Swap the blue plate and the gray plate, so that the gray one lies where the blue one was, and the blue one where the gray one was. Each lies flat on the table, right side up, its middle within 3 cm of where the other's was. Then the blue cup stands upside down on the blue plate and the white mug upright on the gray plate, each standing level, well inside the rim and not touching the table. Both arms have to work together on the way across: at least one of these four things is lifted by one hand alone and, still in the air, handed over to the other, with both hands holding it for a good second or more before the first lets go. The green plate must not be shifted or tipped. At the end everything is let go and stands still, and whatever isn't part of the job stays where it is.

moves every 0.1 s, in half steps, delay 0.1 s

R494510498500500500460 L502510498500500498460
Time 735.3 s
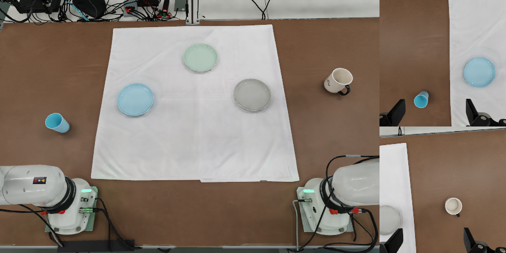C568 R660628418506599512600495492089e641590297 L379634404497600503600503497088e376586285

R488520496500500502460 L506522498500500498460
R474548490498498504460 L514554494500500496460
R460570484498498508468 L522580492500502492466
R438604472498496512483 L534618484500502488481
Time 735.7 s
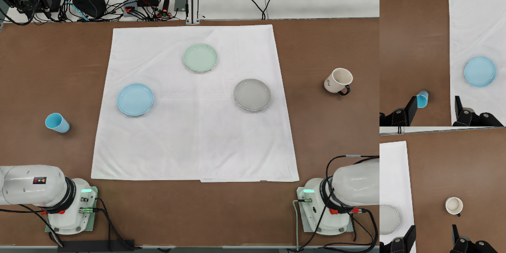C568 R659632418506599510600495492052e641590296 L380639404497600502600503497053e376586285

R420626462498496514493 L542642474500502484491
R408642450498498516500 L548660466502504482500
R400650444498498518500 L550668458502504482500
R400652440498498520500 L550668454502504482500
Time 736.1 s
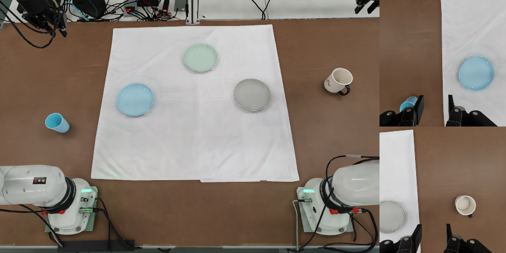C568 R649651416500600507600500496040e640589293 L385661404504600499600496497039e376586284

R402652440498498520500 L550666452504504482500
R404652442498500518500 L550664456504504482500
R404650444498500518500 L550664460504504482500
R404648446498498518500 L550664464502506482500
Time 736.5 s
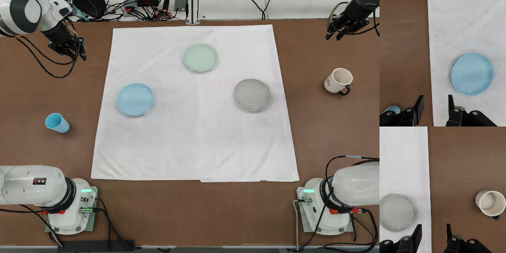C568 R636676410492600504600508498040e639588289 L391688398513599499599487496039e377586285

R406646448498498518500 L552670472502506482500
R408648452498496518500 L552670478500504482500
R408650458498494518500 L552670482500504484500
R410654464498494518500 L548658488500504486500
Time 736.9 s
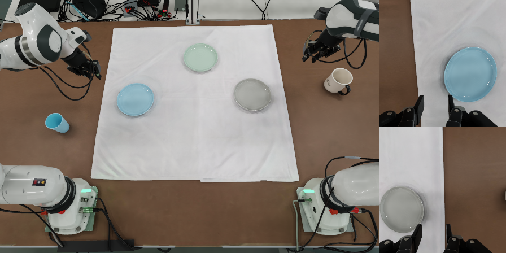C568 R622699402484599502599516499040e637589291 L398713393521598498598479495039e377587291

R412656468498494516500 L544646492502504488500
R420650474498494514500 L538614498502502492500
R426642478498494512500 L532590502502502494500
R440620486498496510500 L526556504
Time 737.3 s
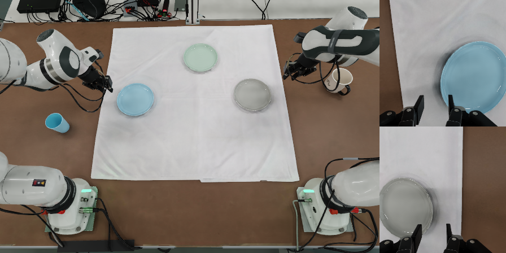C568 R610723397476597500597524501040e635591300 L403735390526596497596474494039e378591305

R450602492500496508500 L520530508
R466572500502498506500 L516510512
R474550504 L514498514506502498500
R484524506 L514496514506502498500
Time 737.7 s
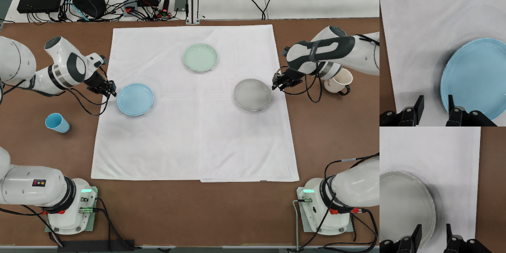C568 R603739394474596498596526502040e632595310 L404741389527596496596473494039e379594310

R486506508 L514496512
R488496508 L512496510
R488494508 L512496510
R488494508 L510496508
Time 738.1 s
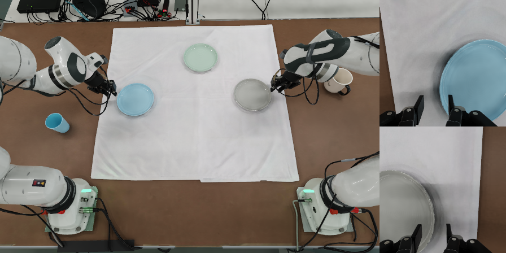C568 R603742394474596498596526502040e631597312 L405741390527596497596473494039e379594310

R488494508 L506498506
R490494508 L504498504
R494496506
R498498502
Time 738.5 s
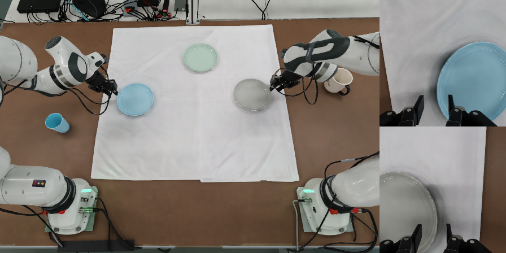C568 R602741395473596499596527502040e631597312 L406741391527596498596473493039e379594310

R500500500
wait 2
R502504498 L500504500
R502508498 L502508500
R500518498 L506518500
R498530496 L510528500
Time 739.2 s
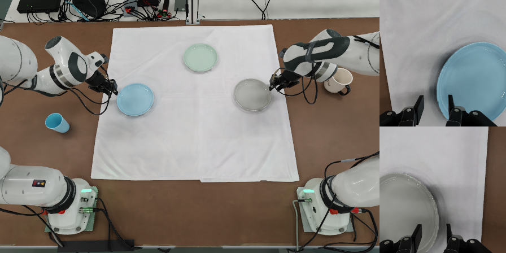C568 R601741395472596499596528503040e631597312 L406741391527596498596472493039e379594310

R496544494 L516542498
R494554494 L518550498
R492554494 L516552500
R490550496 L514548502
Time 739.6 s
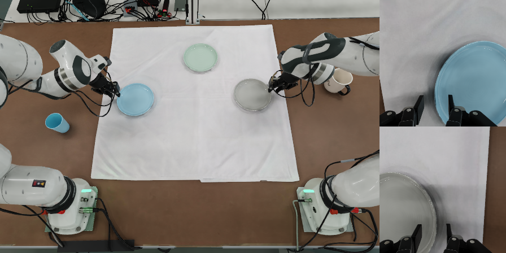C568 R601745395472596500596528502040e630598314 L408746391527596498596473493039e380596313

R490538498 L510536504
R490528502 L508526504
R492516504 L506516504
R492510506 L504508504
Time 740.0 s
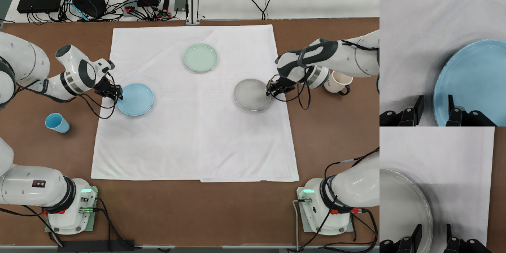C568 R600751394473596499596527502040e629600318 L410751390527596498596473493039e381598317

R494506506 L504504502
R494504506
R494504504
R494506504
R496506502498500500460 L500502502500500500460
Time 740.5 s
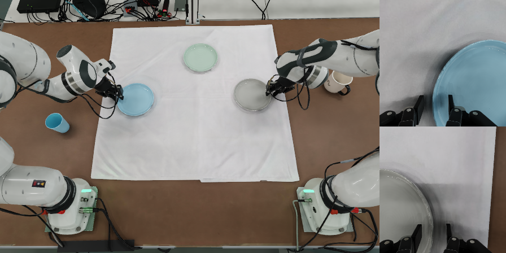C568 R600751394473596499596527503040e629601318 L410752391527596498596473493039e381599318

R498504502500500500460 L500500502500500500460
R500502502500500500462 L500500500500500500460
R500500502500500502478 L500500500500500500475
R502490498498500506491 L500490500498500494490
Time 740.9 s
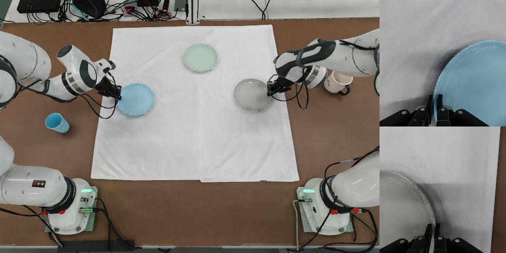C568 R599752395472596499596528503010e629601319 L410752391527596498596473493008e381599318

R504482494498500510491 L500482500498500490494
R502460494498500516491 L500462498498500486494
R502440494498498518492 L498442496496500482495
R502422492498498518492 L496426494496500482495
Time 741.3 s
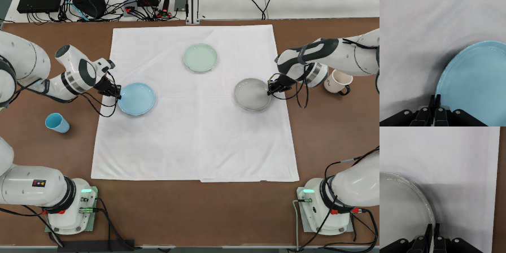C568 R599750396468595500595532502008e630601319 L411751392531595498595469493004e380599318

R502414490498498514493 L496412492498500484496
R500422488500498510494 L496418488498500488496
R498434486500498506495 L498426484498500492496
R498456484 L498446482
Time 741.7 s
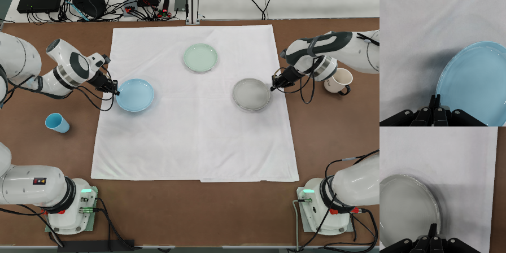C568 R599742397462593499593538502000e632598315 L411743393538593498592462493003e378596315

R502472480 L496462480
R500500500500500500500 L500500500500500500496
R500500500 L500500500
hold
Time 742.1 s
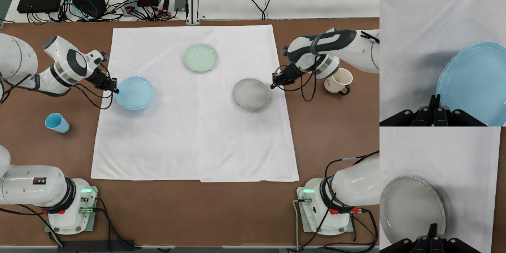C568 R598739397461592499592539503001e632597313 L411740394538592498592462493003e378595312

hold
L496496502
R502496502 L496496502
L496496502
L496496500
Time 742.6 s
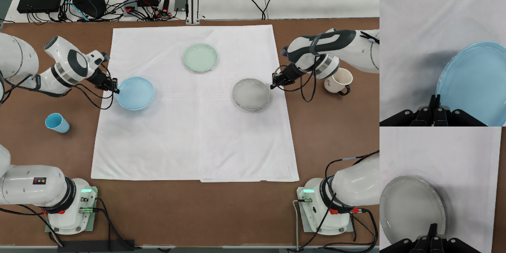C568 R598739397461592499592539503001e632597313 L412740394538592498592462492003e378595313

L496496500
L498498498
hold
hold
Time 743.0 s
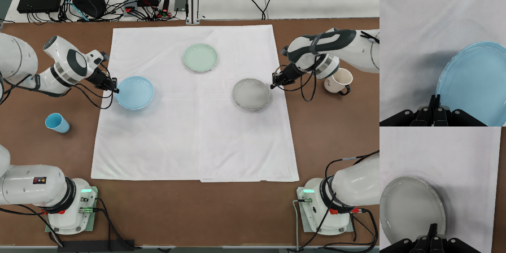C568 R598739397461592500592539503001e632597313 L411740394539592499592461493003e378595313

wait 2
L498498498
R502500498500500498540 L498498498
R502500496500500496540 L498498498
R504504494500500492539 L498498498
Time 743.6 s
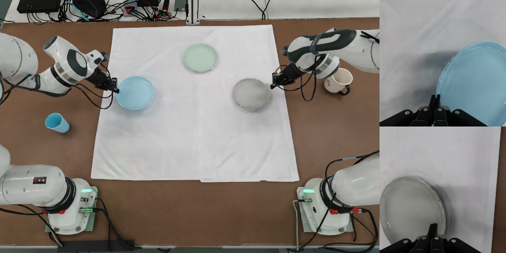C568 R598739397461592500592539503008e633597313 L412740394539592499592461493003e378595313

R508508492498500488526
R508516488498500484513
R506522486498500482500
R502534486498500484500
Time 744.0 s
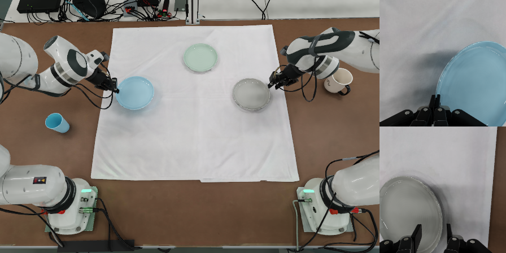C568 R599739398465594499594535503041e632597313 L411740394538592498592462493003e378595313

R498544484498502484500
R498554486498502488500
R496560490498502490500
R496558492498500492500
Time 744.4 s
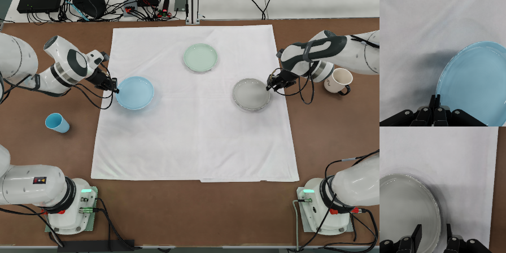C568 R598744396470595499595530503040e631598315 L411740394538592498592462493003e378595313

R496552494
R494540498
R494528500
R494518502
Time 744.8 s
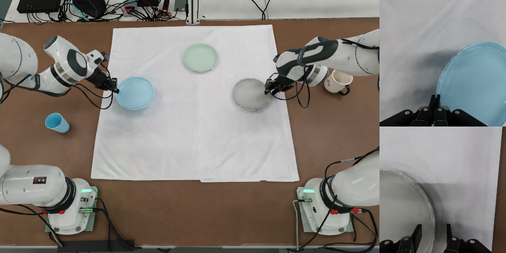C568 R598750395472596499596528503040e630601318 L411740394538592498592462493003e378595313

R494512504
R494508504
R494508504
R496508504
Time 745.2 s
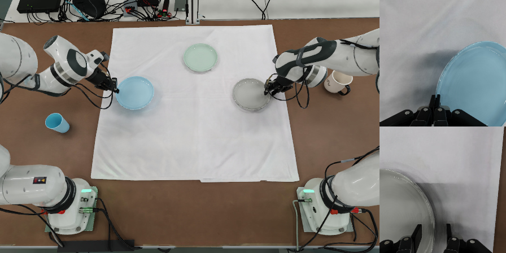C568 R598751395472596499596528503040e629601319 L411740394538592498592462493003e378595313

R498508502
R502506502500502500460
R504502502500502500460
R504498500500502502462
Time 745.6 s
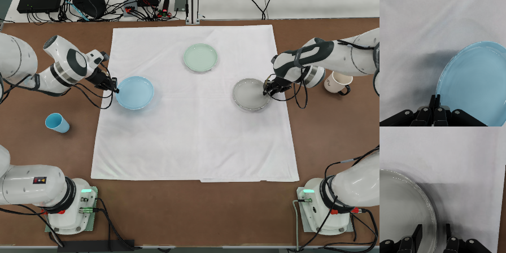C568 R597752395473596499596527503031e629602320 L411740394538592498592462493003e378595312

R502498500500502502477
R498486498500500508491
R498474496498500514491
R498452496500498518491
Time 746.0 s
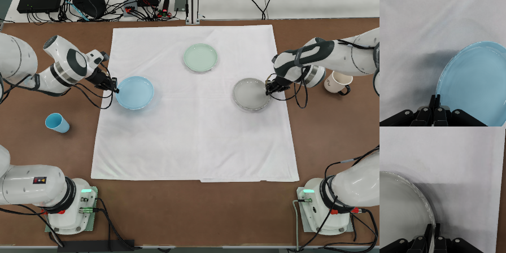C568 R597752396472596499596528502010e629602320 L411740394538592498592462493003e378595312

R498430496500496522491
R498418494500496520492
R498412490502496518493
R498426488502496512493
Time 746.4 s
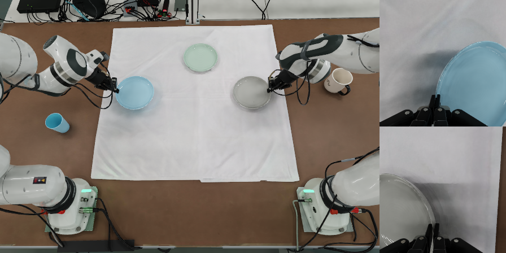C568 R597746397466594498594534500007e631600317 L411740394538592498592462493003e378595312

R496442486502494510494
R496460482502494508494
R498474480502494506494
R500480480502496504494
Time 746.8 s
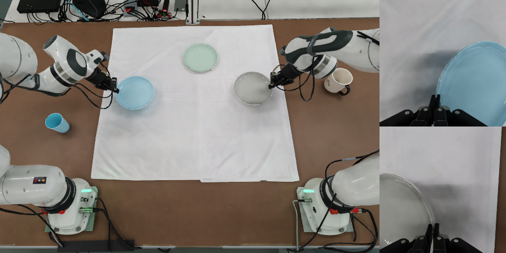C568 R597740398463593499593537500007e632598314 L411740394538592498592462493003e378595312

R500482480500496504494
R500482482502496504494
R500480482502496504494
R500482484502496504494
R500484486
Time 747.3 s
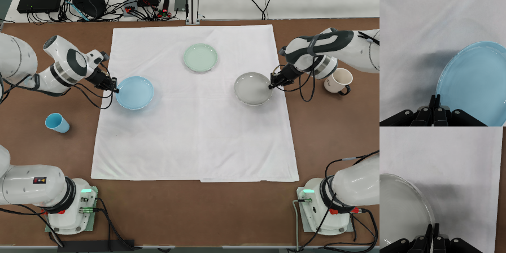C568 R597739397463593499593537501007e632597313 L411740394538592498592462493003e378595312

R500488492
R500494496
hold
R498504502
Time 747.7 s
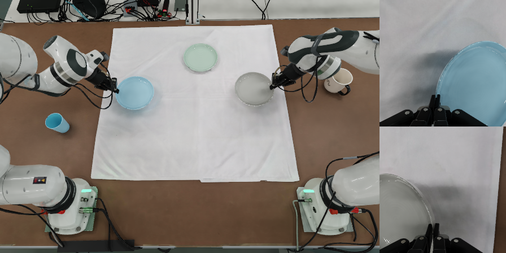C568 R597737395461592499592539502007e633596310 L411740394538592498592462493003e378595312

R498506504
R498506504
R498506504
R498506504
R500506504
R500506504
R500506504
R500504504
R498502506
R498500508
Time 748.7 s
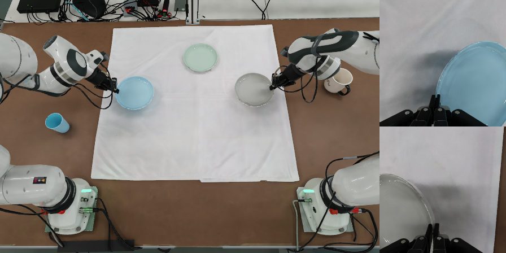C568 R597737394461592498592539502007e633596311 L411740394538592498592462493003e378595312

R498500508
R500500508
R500500504
hold
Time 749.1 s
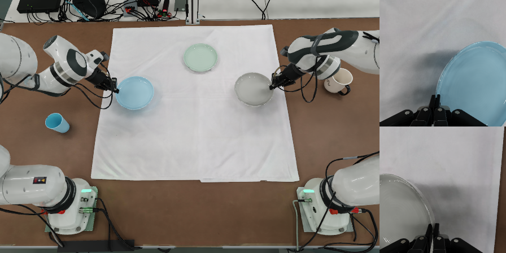C568 R597737395461592499592539502007e633596311 L411740394538592498592462493003e378595312

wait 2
R512496502 L512500498
R522494506 L524500498500498500496
R554484510 L556498496500494500496
R582476514 L584498498502490500496
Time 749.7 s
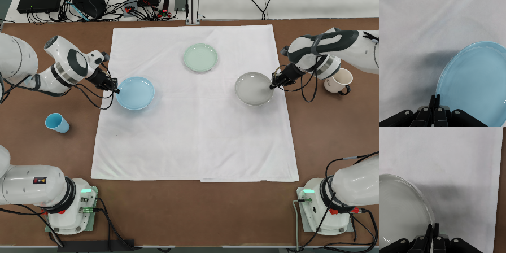C568 R598737396461592499592539502007e633596311 L413740393538592498592462493003e378595312

R622464518 L624496498502486500496
R650454520 L656496496502484498496
R670446520 L678496496502482496496
R678442518 L688498498502480496496
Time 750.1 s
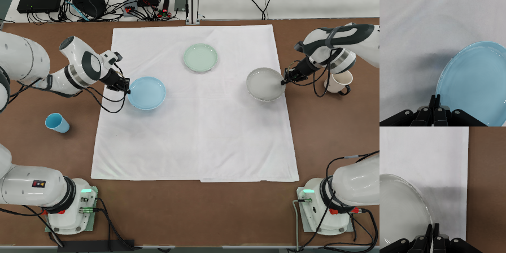C568 R614734401460592501592540501007e637596311 L429739392537593499593463497003e383595311

R660444514496496498494 L692502504502478494496
R642450510496496498494 L694506510500476494496
R606462504496496496494 L696512516500478494496
R578474500494494496494 L696518518500478496496
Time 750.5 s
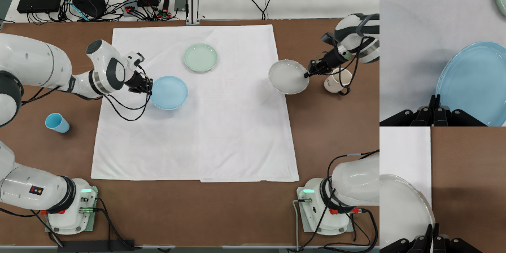C568 R638727405459591502591541501007e643596311 L457735388537593504593463505003e392596310

R546488494494494494494 L694522522500478496496
R526496490494494496494 L692526524500478496496
R516502488494496496494 L692526526500478496496
R514504486494496496494 L694526526500480498496
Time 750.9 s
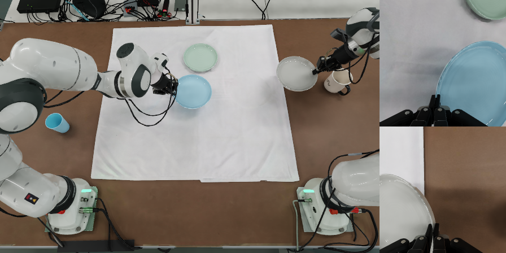C568 R644724407459591502591541502007e645596311 L485734386537592508591462514003e403601312

R514502486494496496494 L696526528500480498496
R514500486494496496494 L698528526500480498496
R512500488494496496494 L696530524498480498496
R510498492 L696532524498480500496
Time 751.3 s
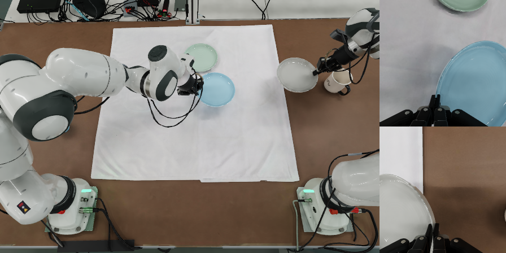C568 R645724406460592500592540503007e645596311 L512732385537592512589461523003e417608312

R504500496 L694534524500480500496
L692536524500482500496
L674550526500484500496
L654564526500486500496
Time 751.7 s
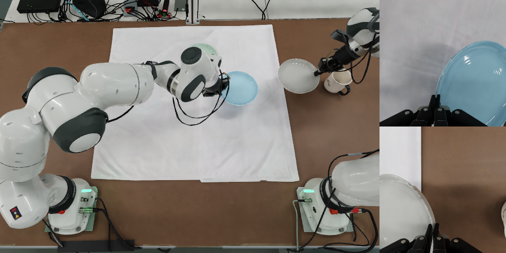C568 R646724405461592498592539504007e645596311 L539731383537592514586461531003e431620310

L616586530502488500496
L588600532502492500496
L554606530502494502496
L532606528
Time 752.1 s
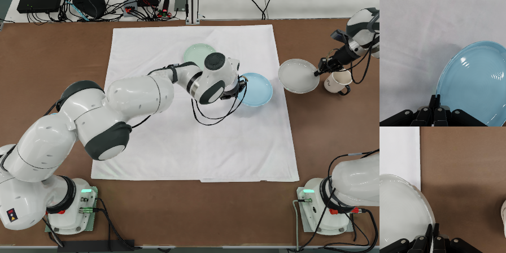C568 R646724405461592498592539503007e645596311 L555737383536592516585460536003e441635310

L516590526
L510574522
L508558520
L506546518
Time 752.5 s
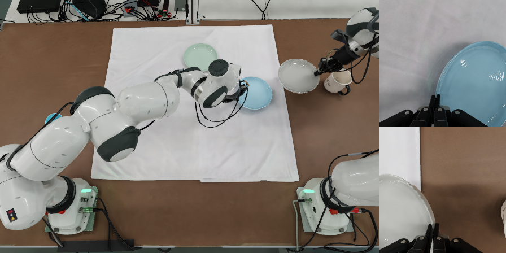C568 R646724405461592498592539503007e645596311 L558746385535592517585461536003e444644311

L506538516500498498532
L504536516500498498532
L500528514500498498532
L496522512500498498522
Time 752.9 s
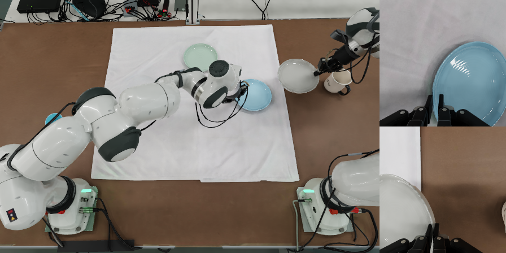C568 R646724405461592498592539503007e645596311 L558747385535592517585461536019e444645311

L488506510500498500510
L480488504
L458468498498500500500
L436456492498502502500
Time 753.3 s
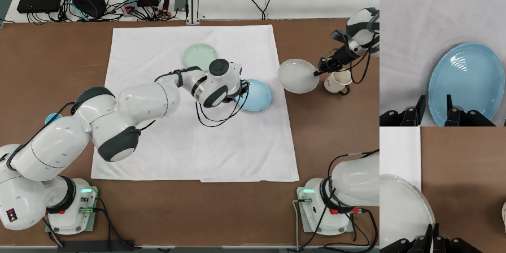C568 R646724405461592498592539503007e645596311 L559744385536592518584460536035e443643311

R490500500 L400456486498510504500
R480500498500502500494 L370460482498518506500
R448502494500504500494 L336476480498528508500
R420504490502506500494 L314488474498536508500
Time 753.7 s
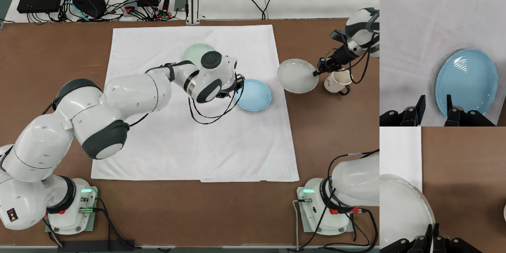C568 R644724405461592498592539502007e645596311 L549734386536592518586460531035e437629310

R380506482502510500494 L300498468498542508500
R350506474504512500494 L294502464498544508500
R328502466504514502494 L296500462498544506500
R320496462504516502494 L300496462498544504500
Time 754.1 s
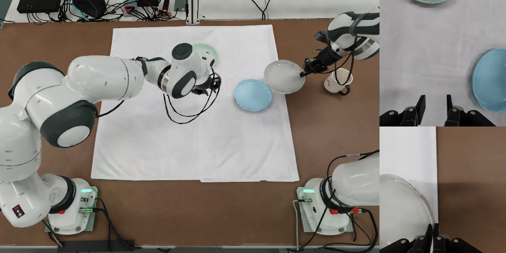C568 R627727405462593497593538499007e641596311 L522731385533594512593466513035e422612311

R320494460504516502494 L306494464498542504500
R324494460504518502494 L308492466500542504500
R328496462504518504494 L312490466500542504500
R332500464504518504494 L314488462498542504500
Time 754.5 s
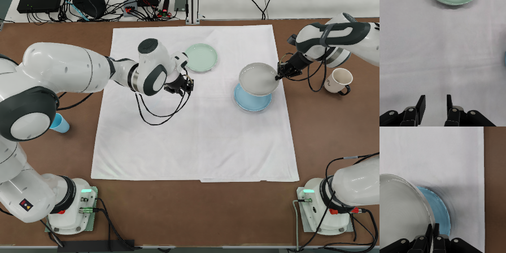C568 R598727401463593499593537494007e633595308 L492729383530595506595470492035e406600309

R334502464504518504494 L316486462498542504500
R336504468504518502494 L318484464498542504500
R334508472504518502494 L322482464498542502500
R332512476502516502494 L324482464500542502500
